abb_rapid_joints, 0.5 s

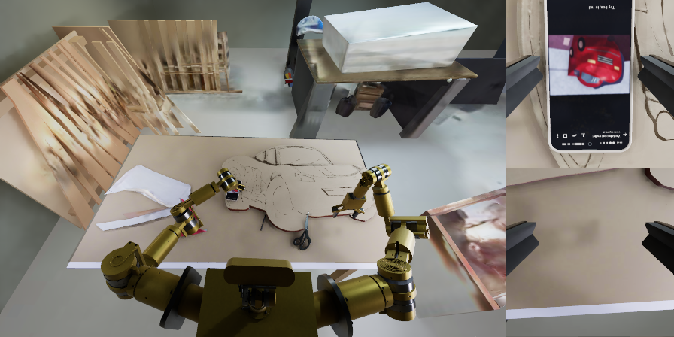R joints -47 40 85 -99 57 135 28, 425 -476 114, -2 -3 -100, -1 -100 3, 91. L joints 18 93 -28 -42 -42 82 -48, 636 166 35, 34 -5 -94, -12 -99 0, 87. Camera -126 6 1245, 62 3 -79, 4 -100 -1
T_ROB_R: MoveAbsJ [-47.5,39.6,84.9,-98.7,56.7,135.5,28.1], vmax, fine, tool0;
T_ROB_R: g_MoveTo 91.0;
T_ROB_L: MoveAbsJ [17.7,92.6,-28.2,-42.1,-41.7,82.3,-47.5], vmax, fine, tool0;
T_ROB_L: g_MoveTo 87.1;

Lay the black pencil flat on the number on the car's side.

T_ROB_L: MoveAbsJ [15.4,92.5,-29.1,-44.3,-42.3,86.0,-47.9], vmax, fine, tool0;
T_ROB_L: g_MoveTo 91.0;
